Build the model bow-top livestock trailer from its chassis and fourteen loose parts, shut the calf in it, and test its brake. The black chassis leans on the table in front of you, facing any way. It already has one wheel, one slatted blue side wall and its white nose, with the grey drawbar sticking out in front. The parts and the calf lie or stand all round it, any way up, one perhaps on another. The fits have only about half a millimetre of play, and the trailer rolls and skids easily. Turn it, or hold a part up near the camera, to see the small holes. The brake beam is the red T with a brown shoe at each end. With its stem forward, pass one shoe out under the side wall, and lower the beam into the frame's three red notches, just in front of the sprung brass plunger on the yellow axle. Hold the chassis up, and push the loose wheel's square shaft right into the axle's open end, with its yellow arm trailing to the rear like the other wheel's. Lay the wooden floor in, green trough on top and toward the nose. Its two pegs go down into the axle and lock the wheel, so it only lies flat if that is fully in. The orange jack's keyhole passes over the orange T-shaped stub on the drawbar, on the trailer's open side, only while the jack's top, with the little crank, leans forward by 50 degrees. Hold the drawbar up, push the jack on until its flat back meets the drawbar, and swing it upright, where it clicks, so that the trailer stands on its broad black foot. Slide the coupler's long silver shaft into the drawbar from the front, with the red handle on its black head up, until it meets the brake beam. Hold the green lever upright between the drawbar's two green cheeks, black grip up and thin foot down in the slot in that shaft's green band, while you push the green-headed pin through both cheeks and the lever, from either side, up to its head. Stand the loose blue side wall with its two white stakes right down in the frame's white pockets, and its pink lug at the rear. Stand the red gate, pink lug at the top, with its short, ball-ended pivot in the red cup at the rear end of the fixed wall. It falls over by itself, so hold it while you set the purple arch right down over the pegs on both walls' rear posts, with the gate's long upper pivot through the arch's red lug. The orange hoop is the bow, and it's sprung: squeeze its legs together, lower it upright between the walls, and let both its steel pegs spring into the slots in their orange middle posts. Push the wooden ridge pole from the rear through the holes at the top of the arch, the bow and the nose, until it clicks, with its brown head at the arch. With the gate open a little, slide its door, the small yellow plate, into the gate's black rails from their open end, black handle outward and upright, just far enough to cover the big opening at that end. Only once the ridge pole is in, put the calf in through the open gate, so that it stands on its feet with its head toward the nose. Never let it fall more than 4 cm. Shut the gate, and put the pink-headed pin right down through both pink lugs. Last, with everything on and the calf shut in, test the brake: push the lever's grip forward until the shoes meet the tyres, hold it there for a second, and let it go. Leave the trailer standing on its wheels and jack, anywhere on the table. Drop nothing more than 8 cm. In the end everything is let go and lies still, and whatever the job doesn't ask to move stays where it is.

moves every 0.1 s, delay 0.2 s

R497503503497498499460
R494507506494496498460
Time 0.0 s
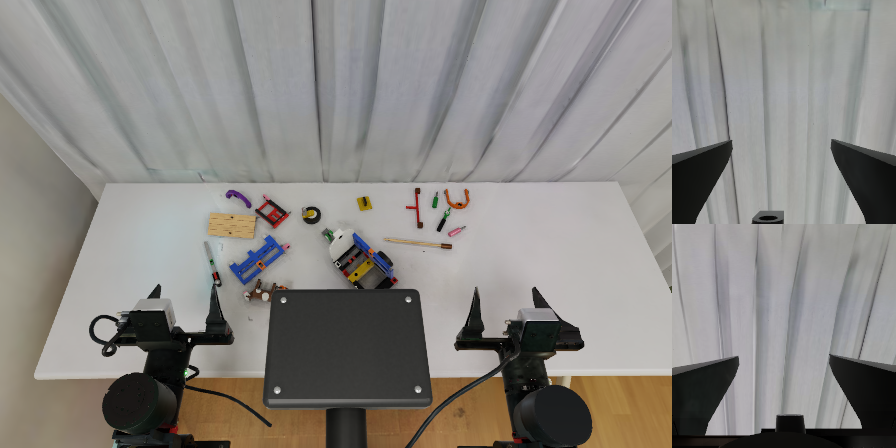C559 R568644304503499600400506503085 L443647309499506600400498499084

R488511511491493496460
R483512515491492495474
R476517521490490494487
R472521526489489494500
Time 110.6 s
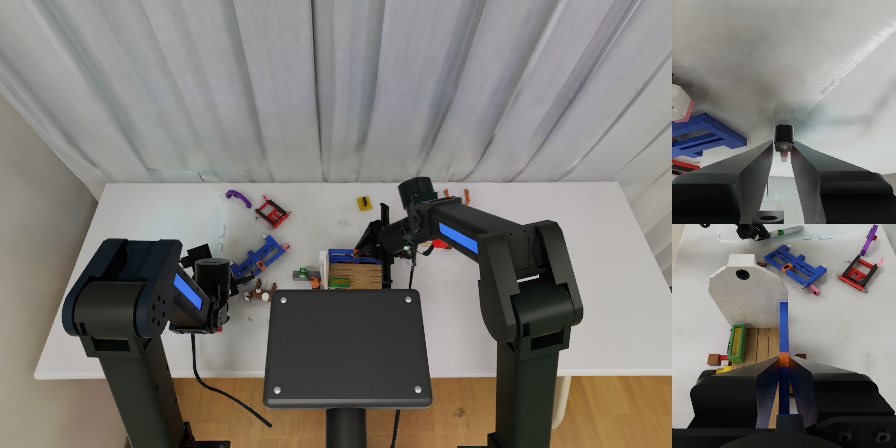C559 R510688342432574501501499600008 L432712339475575561407499462014

R461502486497471502492 L502429493511503486490
R472501486496475502492 L502428492510503487490
R482501486495479501492 L502432490509503488490
R492502486494485501492 L501443493509503490490
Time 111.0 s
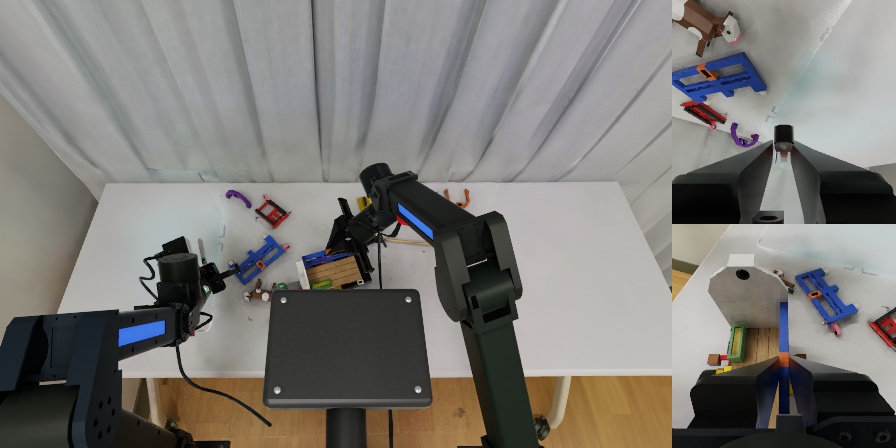C559 R495690342435574480466496594008 L433691334491574567408519466014

R497504487494490500492 L501452497509503491490
R500506487494495500492 L499461501509502494490
R501507489495498500492 L498464504510502496490
R501505490495499500492 L497469506510501497490
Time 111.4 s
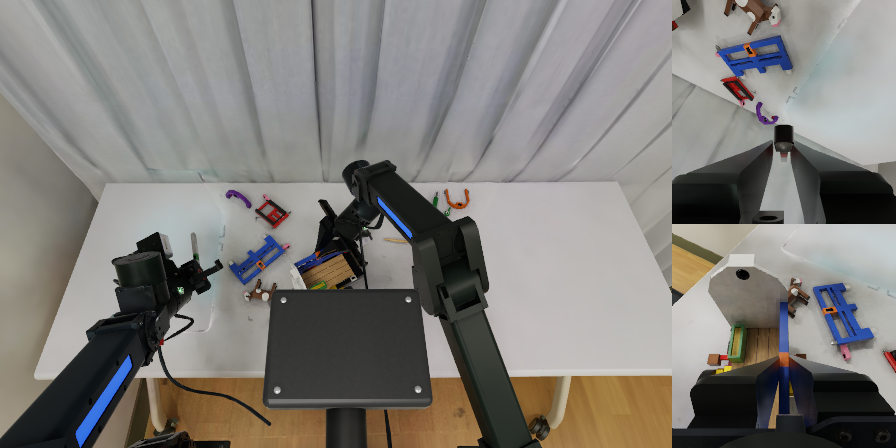C559 R491692342439573469450496587008 L435675328504572570411534471014

R501503491495499500492 L497471508510501498490
R501501491495499500492 L496475510509501500490
R501499491495500500492 L495479512509500501490
R501498491495500500492 L495481513509500503490
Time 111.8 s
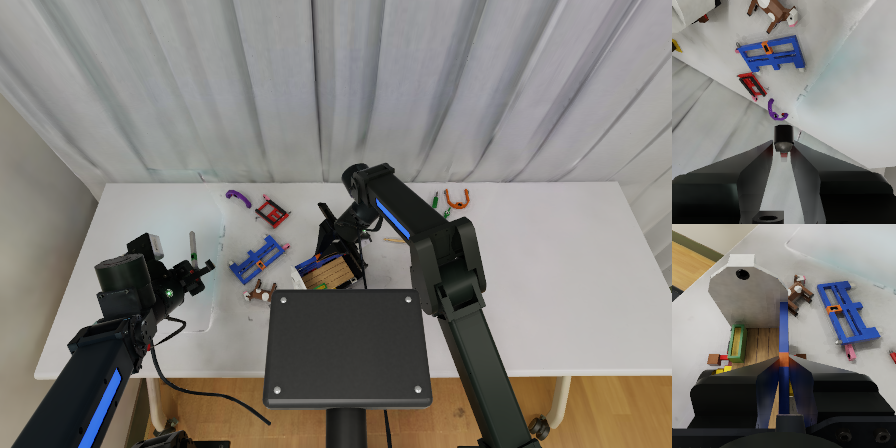C559 R491694341440573468449496586008 L436670325511570571413541473014

R501498491495500500492 L495481513509499503490
R501497492496500500492 L494481513509499503490
R500498495 L494481513509499503490
R499498497 L495485510507499503490
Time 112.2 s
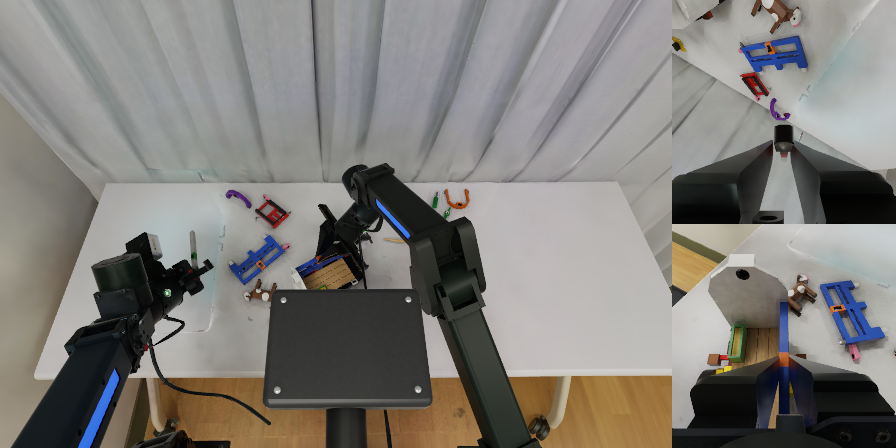C559 R492694340440573466449499586008 L436669326512569571413542474014

R499497499 L497491506505499502490
R500498499 L498496503
L499498502
hold
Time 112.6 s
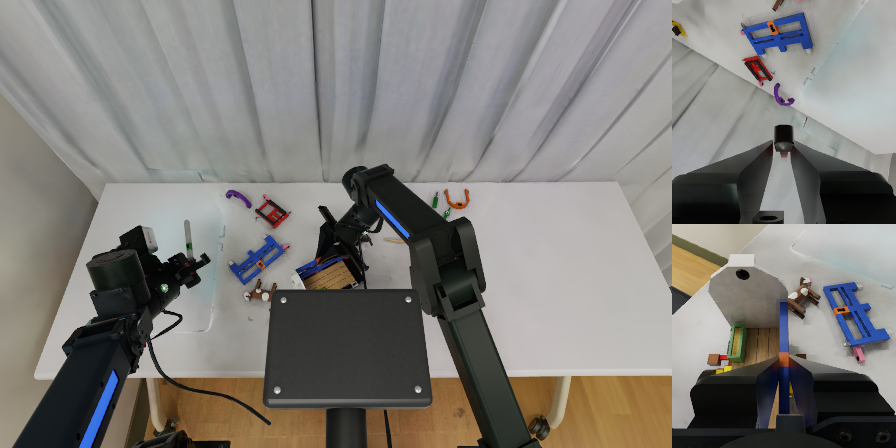C559 R492693339440572465449500586008 L435665328510564576412542476014

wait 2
R500503500
R499505500
R499506501
R499507501
R499507500
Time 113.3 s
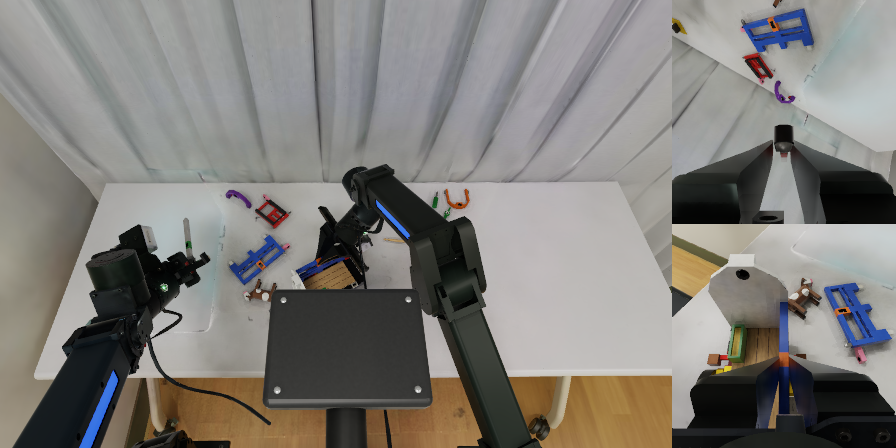C559 R492693339440572465449500586008 L435665329509564576412542476014

R500506500
R500505500
R500504500
R500504500
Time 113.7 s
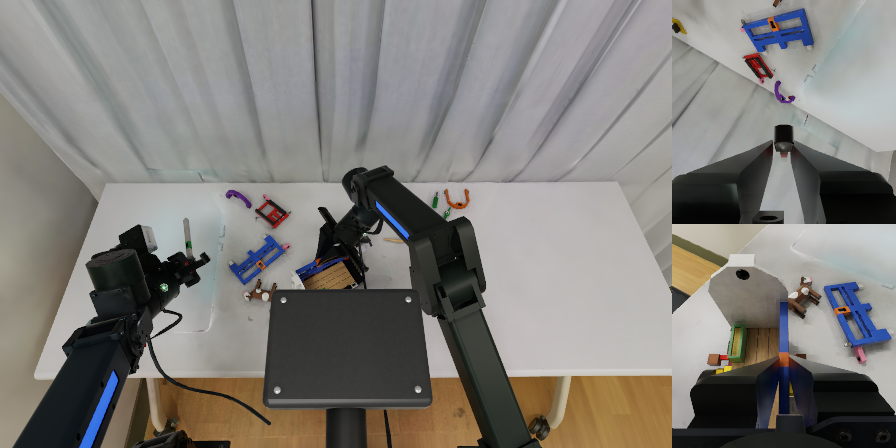C559 R492694339440572465449499586008 L435665329509564576412542476014

R500504500
R500503500
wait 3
L501505497499503502490
L501511494498505504490
L502517490496509507490
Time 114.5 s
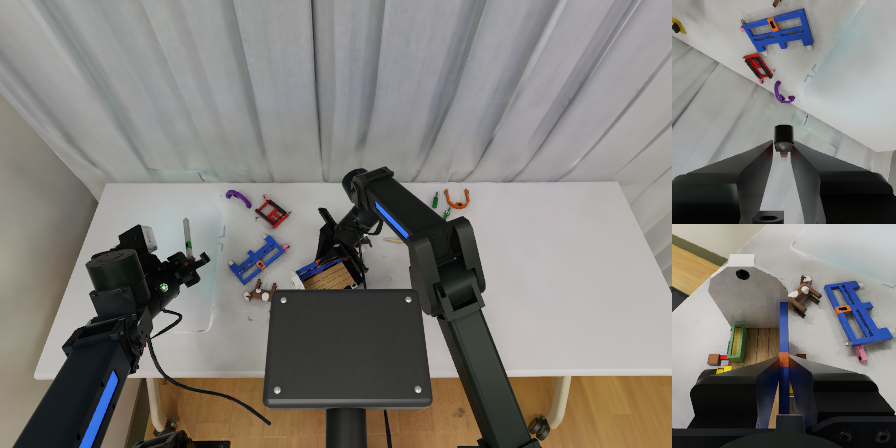C559 R492695339440572465449500586008 L435665329509564576412541476014

L503518489495513508490
L504523486493520511490
L505528483492525513490
L506534479492532515490
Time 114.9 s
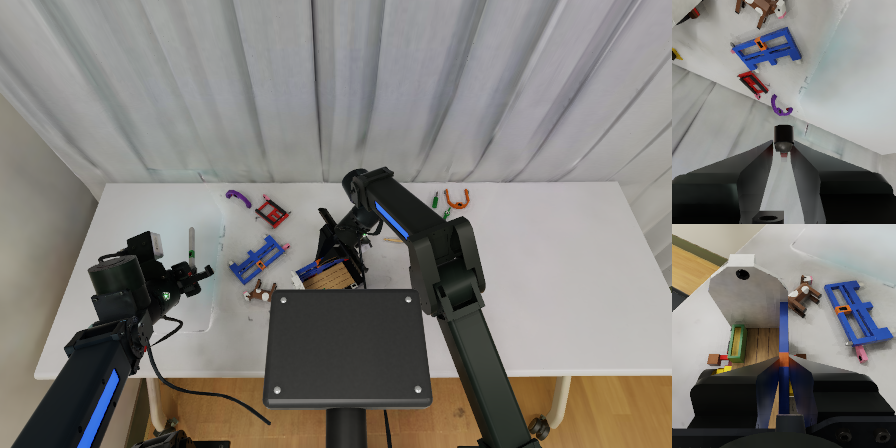C559 R492695339440572465449500586008 L435671325512569572407532484014

L507536477493538515490
L508539475496543512490
L509538474499545508490
L510538474504545504490
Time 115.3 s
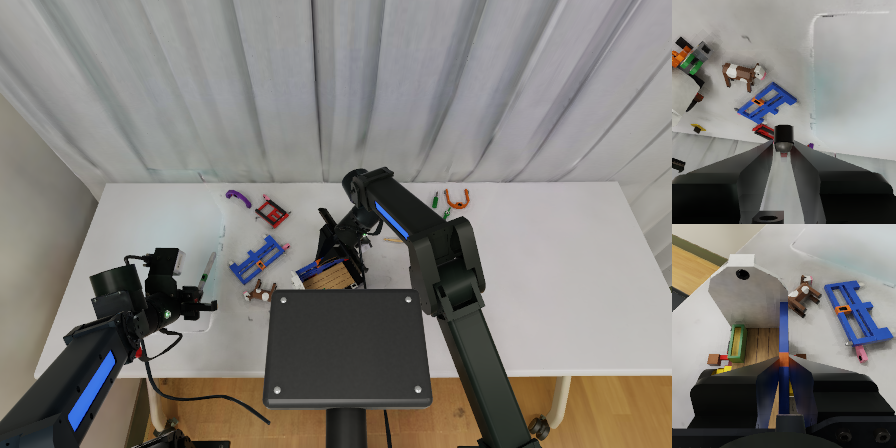C559 R492695339440572465449500586008 L436684317524579557403516519014

L511538474508545501490
L511535475512540498490
L511531477515535496490
L511525481515526495490
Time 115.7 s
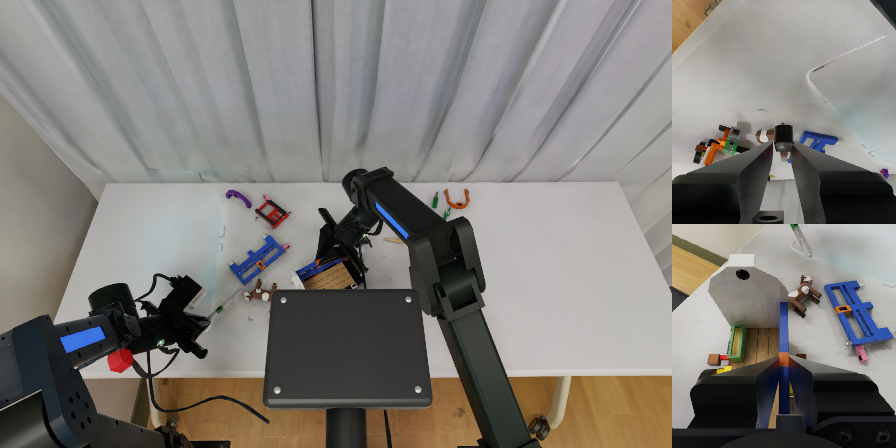C559 R492695339440572465449500586008 L438700307545580541425509566014

L510520483513519495490
L513511491508511496490
L516504496504506496490
L517499500502503495490
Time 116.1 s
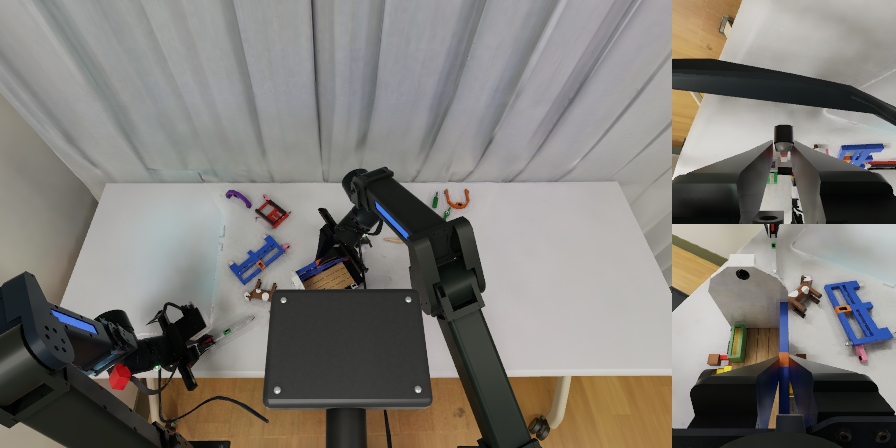C559 R492695339440572465449500586008 L439711301557573537448497585014

L517498500500501495490
L514497498498499495490
L511497496498499495490
L508496496498499495490
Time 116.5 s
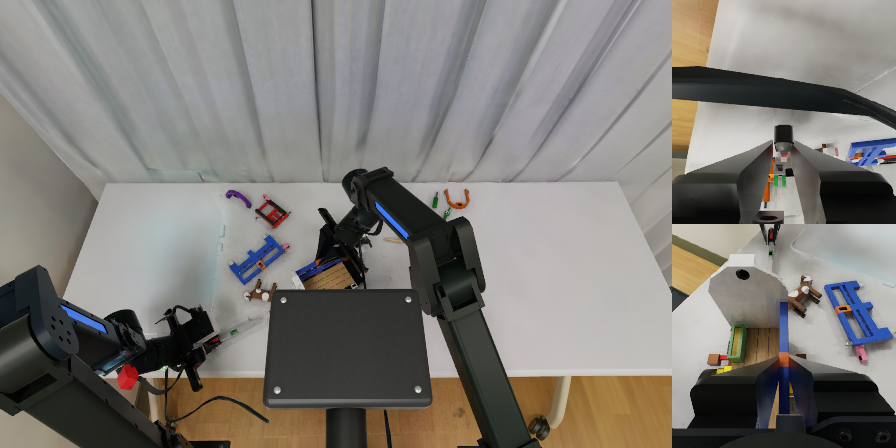C559 R492695339440572465449500586008 L441712302558572538452493588014

L508496495498500495490
L509497495498500495490
L509497494498500495490
L507497496498500496490
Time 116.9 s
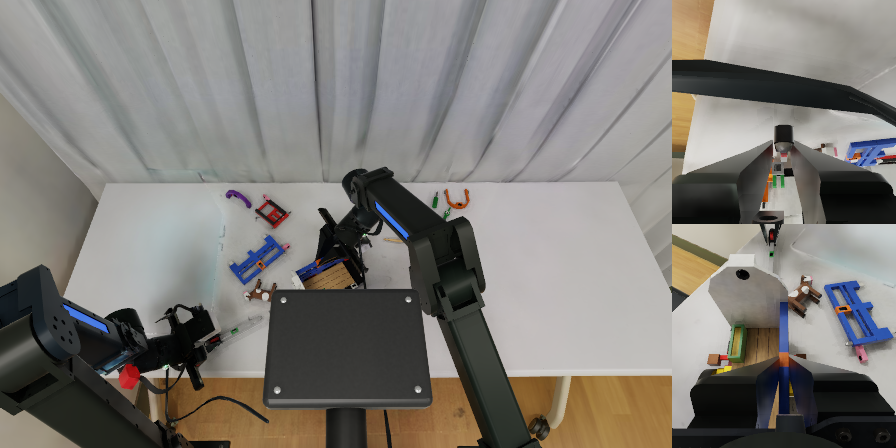C559 R492695339440572465449500586008 L442712302558572538452493587014

L504498498
L502499499
hold
hold
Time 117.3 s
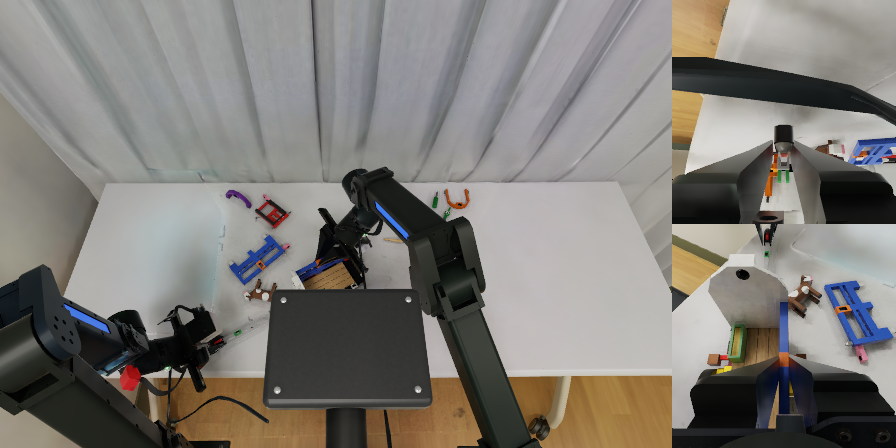C559 R492695339440572465449500586008 L444711301561570537451496587014

hold
L501500501
L503500502
L504500503
L503500504501500501490
L501500504
L500500503
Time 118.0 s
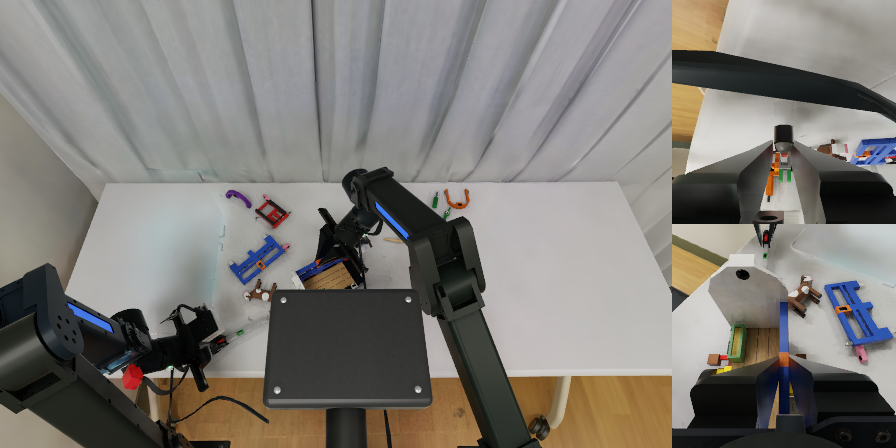C559 R492695339440572465449500586008 L445711302561570536452497587014

L502501503
L504500504
L504500504
L504500504
